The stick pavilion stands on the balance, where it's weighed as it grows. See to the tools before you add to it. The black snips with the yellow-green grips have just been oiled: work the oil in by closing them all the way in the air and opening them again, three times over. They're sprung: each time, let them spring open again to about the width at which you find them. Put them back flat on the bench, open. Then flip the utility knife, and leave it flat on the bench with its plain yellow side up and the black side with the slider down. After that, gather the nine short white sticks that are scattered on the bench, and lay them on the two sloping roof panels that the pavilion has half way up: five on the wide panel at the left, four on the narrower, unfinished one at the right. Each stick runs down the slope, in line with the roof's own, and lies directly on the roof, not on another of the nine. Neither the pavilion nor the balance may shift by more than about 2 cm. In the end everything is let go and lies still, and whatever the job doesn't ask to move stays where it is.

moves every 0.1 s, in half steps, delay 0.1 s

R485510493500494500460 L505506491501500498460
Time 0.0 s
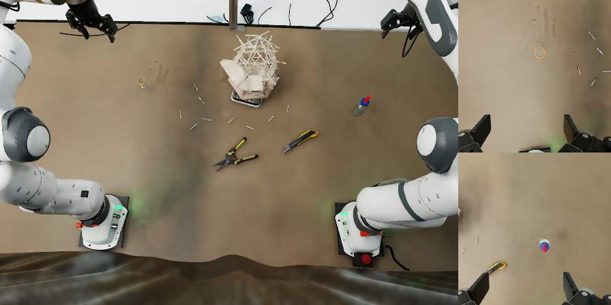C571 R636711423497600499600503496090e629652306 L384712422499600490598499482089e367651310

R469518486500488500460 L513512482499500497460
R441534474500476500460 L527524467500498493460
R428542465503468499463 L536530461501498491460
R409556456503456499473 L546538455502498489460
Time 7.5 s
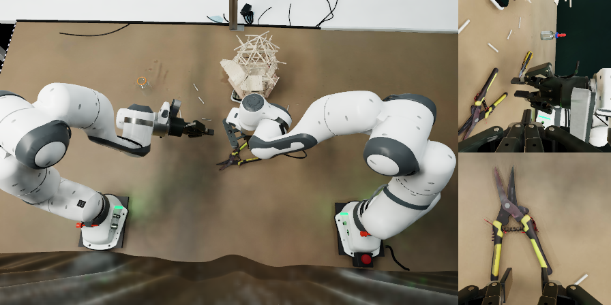C571 R515801361500600500466500594040e596662316 L479777364595531496531405500000e379654315

R470534503500448500500 L428482498
R483530501500474500500 L458490500
R490524501 L474492501
R497514505 L493496500
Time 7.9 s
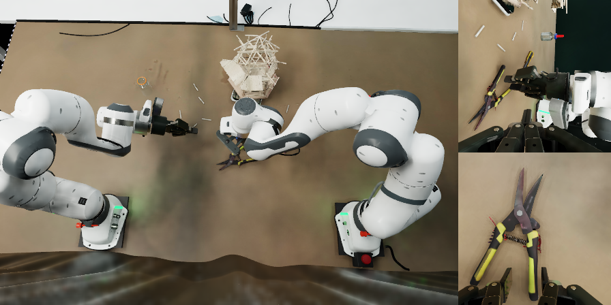C571 R509808361500600499433501574040e593668322 L463773364595530496530405500000e373651306

R498506503
R498502503
R498502503
R498502503
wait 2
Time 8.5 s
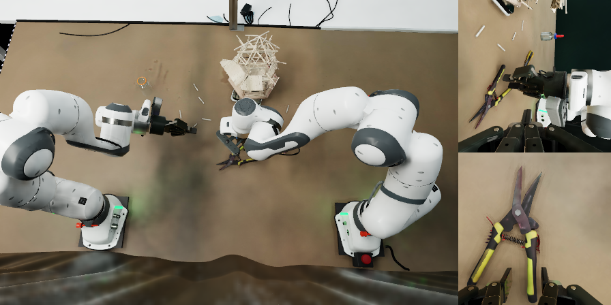C571 R509809361500600499433501575040e592668323 L462772364595530496530405500000e373651306

hold
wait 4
R497520501
R495538501
R495546501
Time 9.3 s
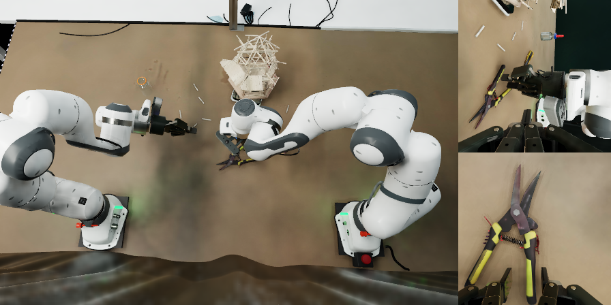C571 R508811361500600499433501575040e591669324 L462772364595530496530405500000e373651306

R498534503
R499514502
R500506500
R500504500500502500460
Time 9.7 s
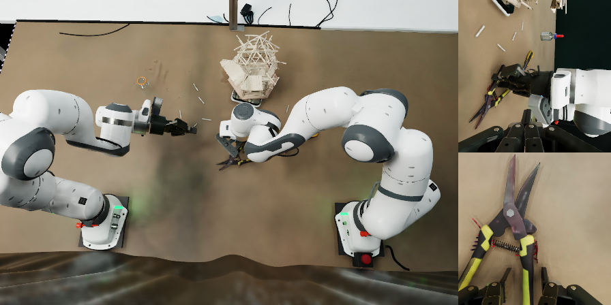C571 R508817362500600499433501575040e588673327 L462772364595530496530405500000e373651306

R500502500500502500460
R500502500500500500464
R500500500500500500474
R500500500500500500483 L508504498
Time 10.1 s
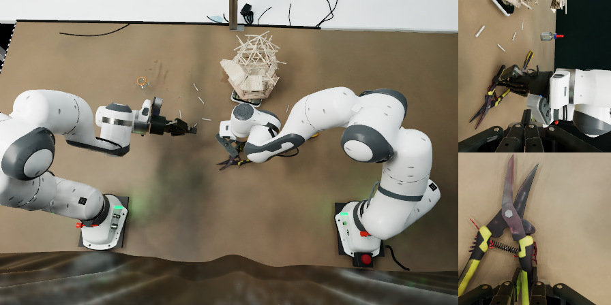C571 R508818362500600499434500575017e588673327 L462772364595530496530405500000e373651306

R500500500500500500484 L518508494
R503486499500500500484 L536516491500498496500
R507474500 L545520492500498493500
R526450499500508500490 L557524490500498488500
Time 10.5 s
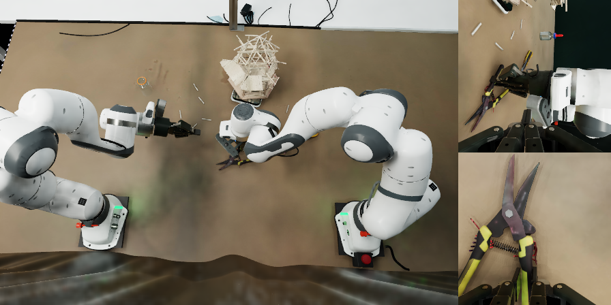C571 R508817362500600500434500575017e589672326 L467774362596529496529404500000e375652309

R543434495500514500490 L562522491501498487500
R555436494500550500490 L567524489499498486500
R555446491500584500490 L566524488499498486500
R548458494500592500490 L567522494500496484500
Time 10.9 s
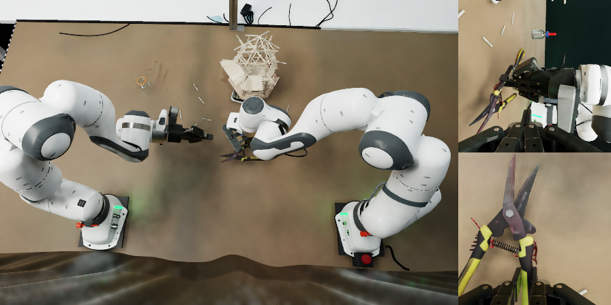C571 R517806362500600500458500591017e596664319 L480779360598520497520402500000e381657321

R545462495500590500490 L565520493500496484500
R545466495500590500490 L567518494500496484500
R545468495500592500490 L568518497502498485500
R545468495500592500490 L567518498501498487500
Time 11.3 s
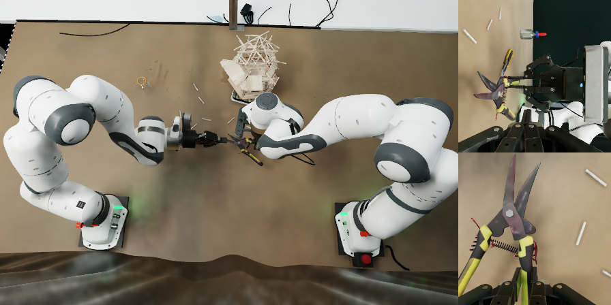C571 R526799362500600500527500596017e602658310 L494783358600509500509400500000e388665333

R545468495500592500490 L568518499500498488500
R550468495500590500490 L569512502501498491500
R551468493500590500490 L570512500500498493500
R546472493500576500490 L558508505
